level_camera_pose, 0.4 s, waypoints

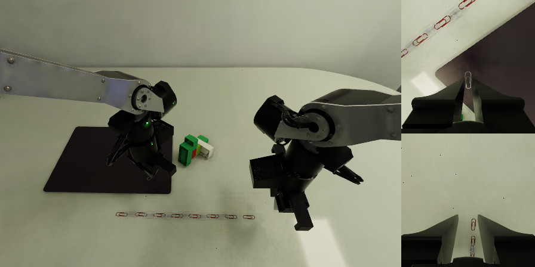R 165 402 188, 0 100 1, -1 1 -100, 28. L -121 427 270, -1 100 -1, -81 0 58, 9. Camera 469, 1 72 69, 100 -1 0
R541600297500600501499501400028 L470607318499600499419500558009

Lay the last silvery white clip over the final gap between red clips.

R566600300500600500498500400028 L497603306500600500456500590003
